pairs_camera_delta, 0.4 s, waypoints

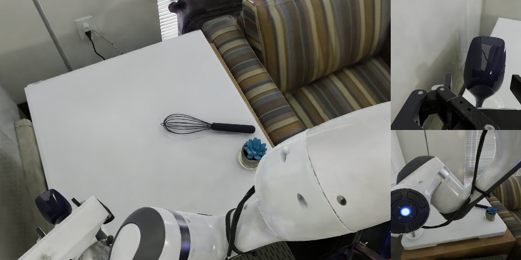R -266 168 672, -67 -27 69, 68 -61 41, 76. Camera 875, 0 -48 -88

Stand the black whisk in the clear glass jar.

position x=+35 y=-3 z=-38 rotation rx=-5.4 ry=+2.6 rz=+8.2 grip=+12
